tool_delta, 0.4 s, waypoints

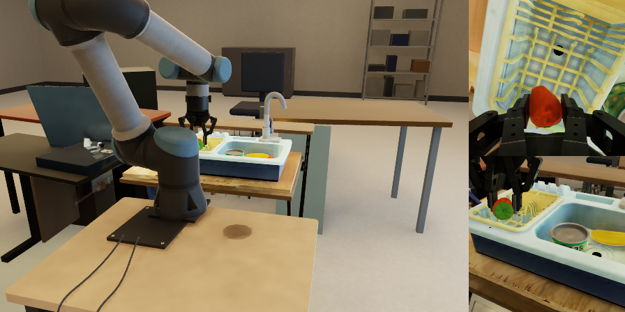R -127 371 1251, -2 99 -12, 100 3 5, 33. Camera 456, 0 32 95, 100 0 0

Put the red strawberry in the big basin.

R523598470511504551467
